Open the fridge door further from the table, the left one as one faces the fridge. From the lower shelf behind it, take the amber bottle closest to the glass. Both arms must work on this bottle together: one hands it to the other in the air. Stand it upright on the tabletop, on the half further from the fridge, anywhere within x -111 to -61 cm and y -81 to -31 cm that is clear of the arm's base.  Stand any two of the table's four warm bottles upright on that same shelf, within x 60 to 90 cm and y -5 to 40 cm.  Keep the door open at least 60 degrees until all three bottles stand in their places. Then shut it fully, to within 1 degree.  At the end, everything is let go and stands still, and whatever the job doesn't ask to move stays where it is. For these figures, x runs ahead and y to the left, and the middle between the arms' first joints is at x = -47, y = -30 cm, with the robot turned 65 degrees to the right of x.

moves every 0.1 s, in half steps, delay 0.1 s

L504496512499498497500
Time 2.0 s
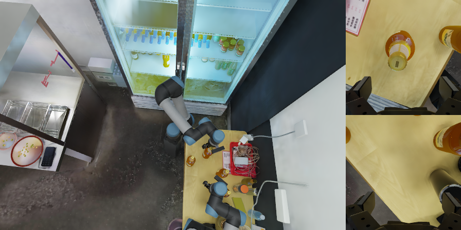C568 R567866254498600497576500435085 L572865333498600500406499467085

L507492526496496495500
L512482558490488493495
L514476581486484493495
L511468615481476492490
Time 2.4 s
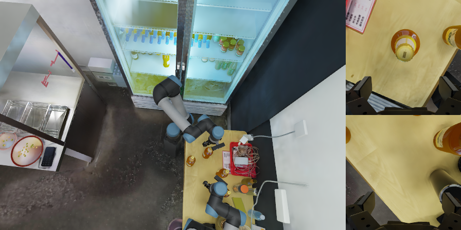C568 R567866254498600497576500435085 L574863339502600496407500462082

L504464628478474490494
L491464640477468487489
L481468638480466487494
L467476641482464488488
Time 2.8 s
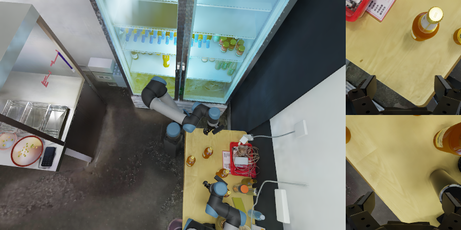C568 R567866254498600497576500435085 L574856362511598484415500447070

L459482638483462489493
L450490637486460488489
L445494634489456488495
L437498631491456489500
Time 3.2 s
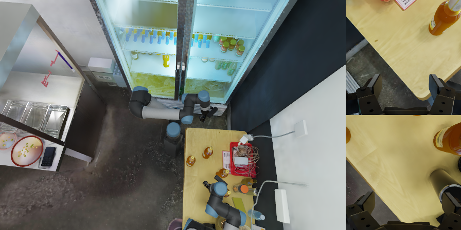C568 R567866254498600497576500435085 L567852388523595478431500428058

L432498628492454490500
L430500624492456490500
L428498623493454488500
L426500619494456487500
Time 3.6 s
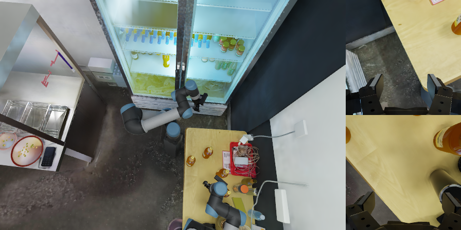C568 R567866254498600497576500435085 L553850414538591483458500409056

L425498618494454487500
L422498619495456482500
L419496619494456480500
L415496619496460473500
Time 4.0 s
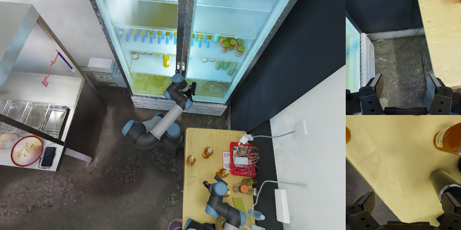C568 R567866254498600497576500435085 L539850436551586493485501401056

L413496617497462472500
L410498615499464468500
L408498614501466465500
L406498606503470463500
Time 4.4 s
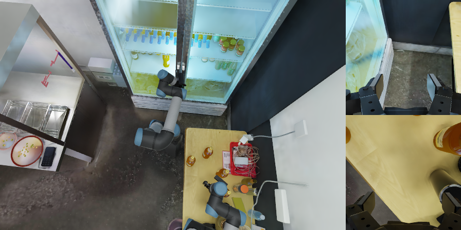C568 R567866254498600497576500435085 L525849455565576504506500400056

L405498600504474462500
L409500586506480466500
L412500579508482467500
L420500563508486469500
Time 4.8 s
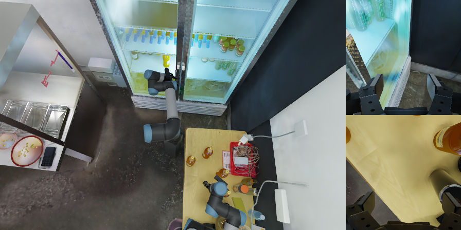C568 R567866254498600497576500435085 L507848474580557519523500403056

L423500555507488471500
L431502543507490476500
L434502538504492479500
L445502529505494482500
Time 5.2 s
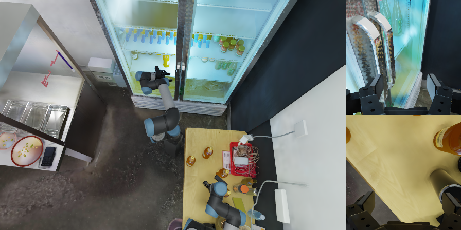C568 R567866254498600497576500435085 L495848482586543526529500404056

L453502524505496484500
L470504513502496489500
L478502507500498493500
L491502503
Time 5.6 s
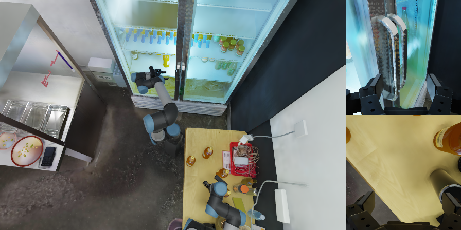C568 R567866254498600497576500435085 L488848486589535529531500405056

L494502501
hold
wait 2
L508506503
L517508507
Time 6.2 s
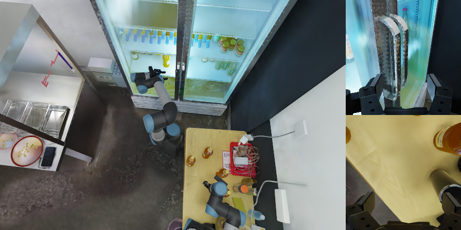C568 R567866254498600497576500435085 L487848486589534529531500405056

L541516515
L559522520
L571528523
L573528524
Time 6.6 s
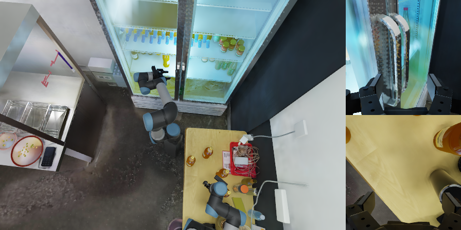C568 R567866254498600497576500435085 L496851490589534530532500405056

L565526521
L559524520
L548522515
L543520511
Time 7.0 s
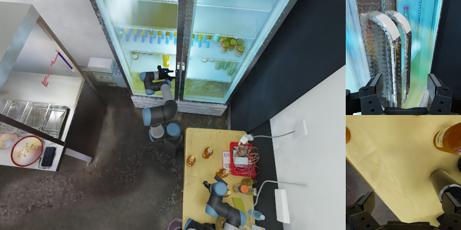C568 R567866254498600497576500435085 L505855493589534530532500405056

L533516508
L527514506
L519510500
L514508497
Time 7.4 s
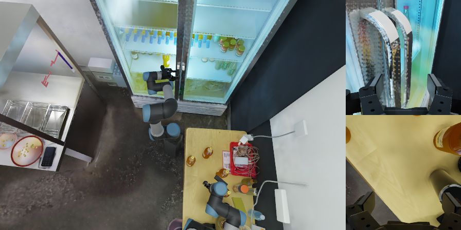C568 R567866254498600497576500435085 L511857495589534530532500405056

L509506494
L507504493
L504502491
L502502489
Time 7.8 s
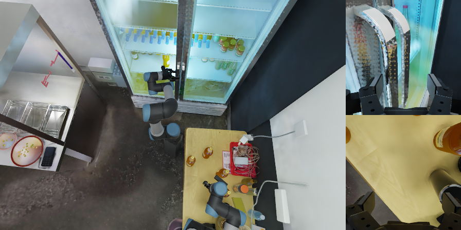C568 R567866254498600497576500435085 L512857494589534530532499405056

L500502488
L500502488
L500500486
L499500483500502500500
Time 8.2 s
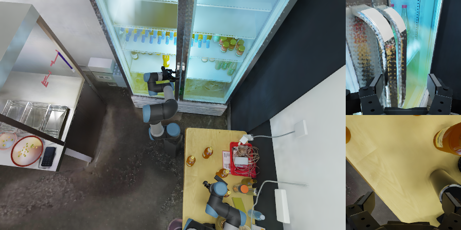C568 R567866254498600497576500435085 L512857493589534530532500405056

L498500477
L498500474500504500500
L497500469
L494500465500504500500
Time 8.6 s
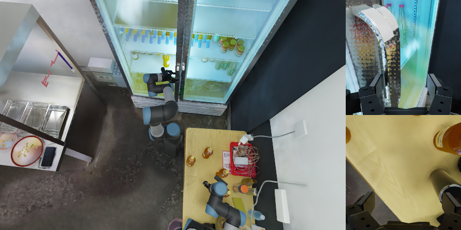C568 R567866254498600497576500435085 L511857489590534528530500405056

L493500460500504500500
L491500456500506500500
L490500450
L486500448500506500500
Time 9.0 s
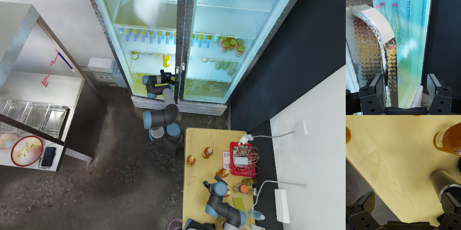C568 R567866254498600497576500435085 L510858482590534526528500404056

L484500441500506500500
L480498439500508500500
L478498435501506498500
L475498433501506498500
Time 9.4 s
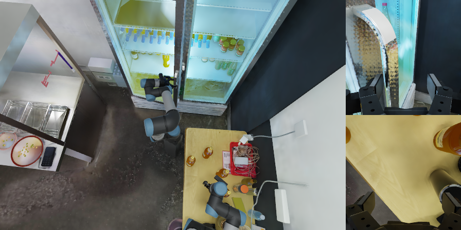C568 R567866254498600497576500435085 L507858472591535522524499403056

L471498431500506500500
L470498430502508501500
L469498431502508501500
L468500433502508501500
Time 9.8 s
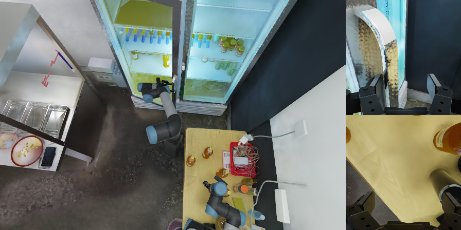C568 R567866254498600497576500435085 L501858460592534518519499402056

L467500437500508500500
L468498443500508500500
L471498452
L474500456502504501500
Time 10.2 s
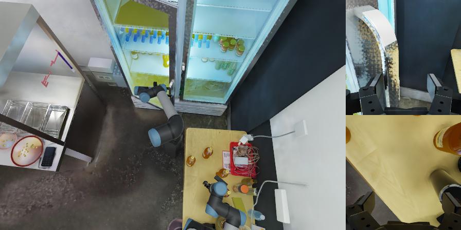C568 R567866254498600497576500435085 L495857448593534513514499401056

L478500464
L480500468502504501500
L484500477
L486500481500504500500
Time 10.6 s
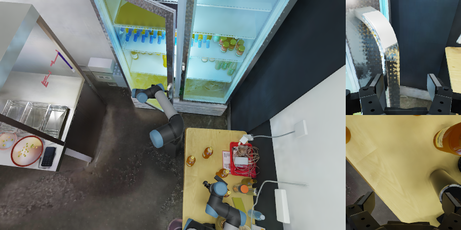C568 R567866254498600497576500435085 L492857442593534512513500401056

L491500489
L494500491
L498500496
hold
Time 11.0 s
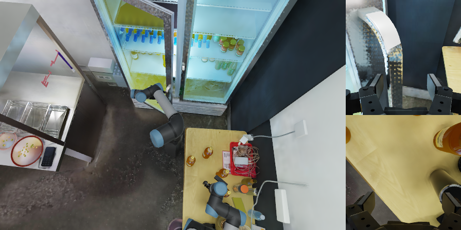C568 R567866254498600497576500435085 L490857440593534511511500401056

hold
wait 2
L494498498
L487496498
L468492493
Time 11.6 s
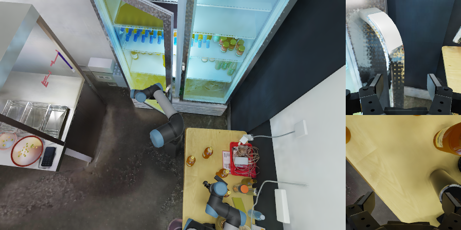C568 R567866254498600497576500435085 L490857440593534511511500401056

L454488489499500502500
L446502469498502513500
L447518453498506525500
L465542426497508541508
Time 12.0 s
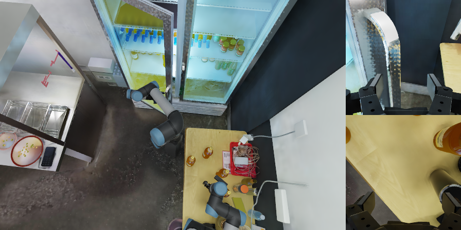C568 R567866254498600497576500435085 L482857437592538510510500401056

L483554412495510552508
L515552409495510559516
L532544416496510560509
L553522434499508552515
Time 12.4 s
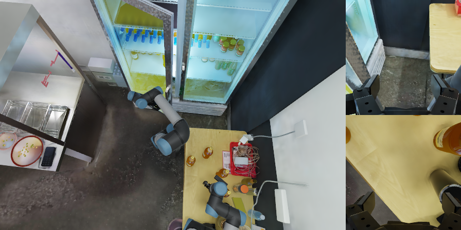C568 R567866254498600497576500435085 L480865421575566503504499400069

L563510448501504546507
L570492470499500535511
L568486480498498528505
L565478495498496521500
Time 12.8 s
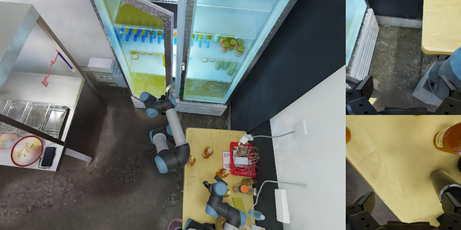C568 R567866254498600497576500435085 L493865413552585501503500400085

L561476502499494516500
L560474511500492512500
L558472514499490509500
L559468522500486507500
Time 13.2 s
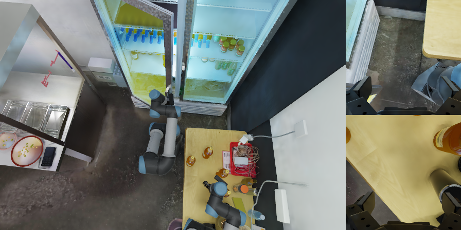C568 R567866254498600497576500435085 L502861413545589503507500400085

L561466528498484506500
L564466537499480504500
L568464542501478503500
L573464548502472501500
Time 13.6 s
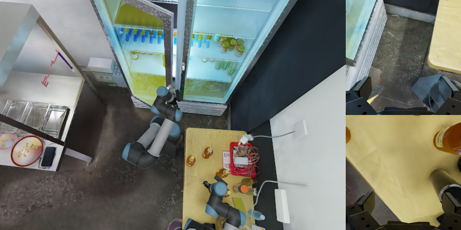C568 R567866254498600497576500435085 L513855419541591507518500402085

L577462551500468500500
L579464555501462498500
L581464556501458498500
L582466557502454497500
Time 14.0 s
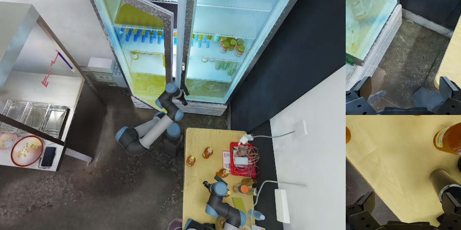C568 R567866254498600497576500435085 L529848430538591518542500409085

L582466557499452497500
L579468555502448497500
L577468553503446495500
L573470548507444493500
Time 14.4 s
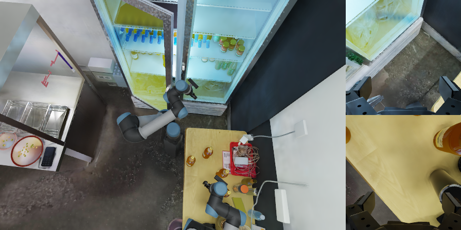C568 R567866254498600497576500435085 L541842439533590529566500425085

L572470547507444493500
L564470545512442493500
L560470547514440493500
L545470549519440493500
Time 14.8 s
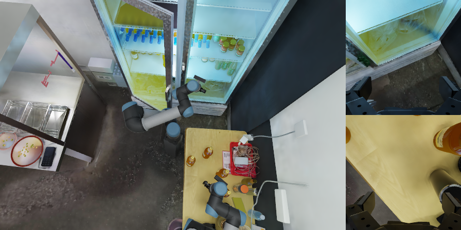C568 R567866254498600497576500435085 L555836449522586547591500458085

L535468552522440493500
L514470552525440495500
L501472553528442497500
L476476554531442501500
